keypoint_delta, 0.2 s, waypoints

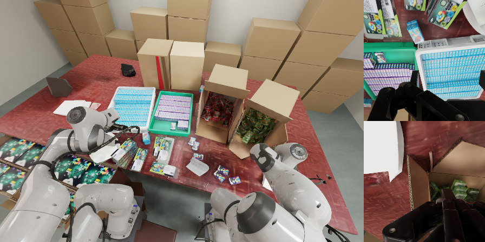R 573 830 410, 21 90 39, -85 -3 52, 0. L -363 684 499, 2 88 47, -99 -3 11, 88. Camera 1078, 2 77 64, 100 -2 0

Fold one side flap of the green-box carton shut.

R541484484498503496505504490 L500500500496500500504500500
